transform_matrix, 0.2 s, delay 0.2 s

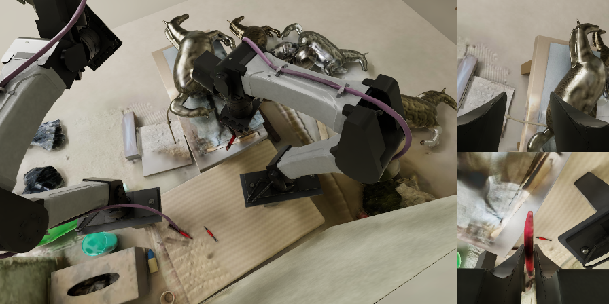R 133 -119 346, 15 -17 -97, -66 -75 3, 10. L 347 171 481, 84 10 -54, 35 -85 39, 47. Camera -165 -44 946, 37 -6 -93, -16 -99 0
right matrix: 0.741 -0.656 0.146 0.133 -0.634 -0.754 -0.170 -0.119 0.222 0.033 -0.975 0.346; gripper: 0.010
left matrix: 0.423 0.350 0.836 0.347 0.515 -0.852 0.096 0.171 0.746 0.390 -0.540 0.481; gripper: 0.047

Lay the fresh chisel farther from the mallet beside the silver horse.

right matrix: 0.629 -0.772 0.090 0.184 -0.757 -0.635 -0.154 -0.155 0.176 0.029 -0.984 0.331; gripper: 0.000
left matrix: 0.423 0.350 0.836 0.347 0.514 -0.852 0.097 0.171 0.746 0.389 -0.541 0.481; gripper: 0.048
